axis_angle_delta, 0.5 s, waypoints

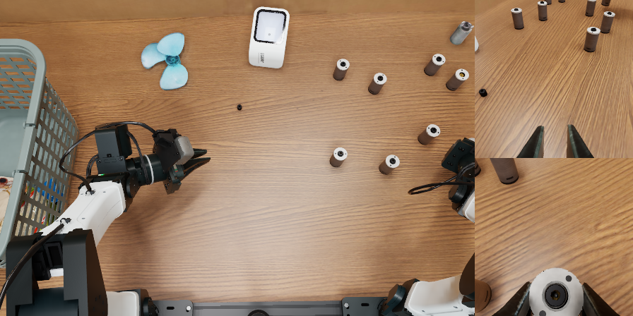R 340 -455 64, 67 -38 -64, -50 -86 -2, 30. L 312 123 126, 33 -87 -36, -93 -36 2, 13. Camera 33 29 902, 33 3 -94, -1 -100 -4

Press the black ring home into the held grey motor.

right position: -1.3 0.2 -1.9; rotation: 0.18 0.89 -0.42 3.2; gripper: 1.8
left position: 0.0 0.0 0.0; rotation: 0.84 0.27 0.48 0.2; gripper: 1.3
